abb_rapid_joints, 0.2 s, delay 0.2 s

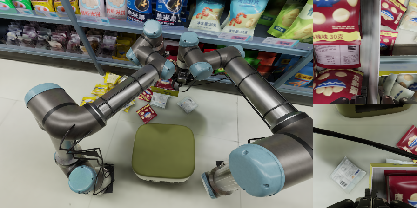R joints 105 -85 93 -98 -90 31, 468 -117 268, 0 0 -100, 26 97 0, 4. L joints 45 -68 74 -117 -79 -27, 649 -7 300, 38 -11 -92, 27 96 0, 18. Camera -39 23 1003, 46 0 -89, -4 -100 -2
T_ROB_R: MoveAbsJ [105.4,-85.2,92.9,-97.6,-90.0,30.5], vmax, fine, tool0;
T_ROB_R: g_MoveTo 3.5;
T_ROB_L: MoveAbsJ [45.0,-67.8,74.2,-116.8,-79.0,-27.5], vmax, fine, tool0;
T_ROB_L: g_MoveTo 18.3;

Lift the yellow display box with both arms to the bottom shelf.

T_ROB_R: MoveAbsJ [105.4,-85.2,92.9,-97.6,-89.9,30.5], vmax, fine, tool0;
T_ROB_R: g_MoveTo 3.2;
T_ROB_L: MoveAbsJ [44.8,-68.7,73.8,-115.5,-79.0,-27.7], vmax, fine, tool0;
T_ROB_L: g_MoveTo 17.7;
